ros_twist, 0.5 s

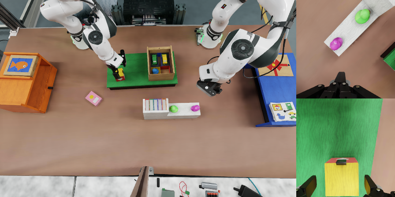R 360 -186 146, -2 10 -99, 97 22 0, 89. L 548 332 293, 0 0 -100, -70 -71 0, 0. Camera 853 32 1049, -32 -1 -95, 0 100 -1

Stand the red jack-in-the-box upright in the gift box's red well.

right_twist: {linear: {x: 0.000, y: 0.000, z: 0.000}, angular: {x: 0.00, y: 0.00, z: 0.00}}
right_gripper: {position: 0.089}
left_twist: {linear: {x: 0.000, y: 0.000, z: 0.000}, angular: {x: 0.00, y: 0.00, z: 0.00}}
left_gripper: {position: 0.000}
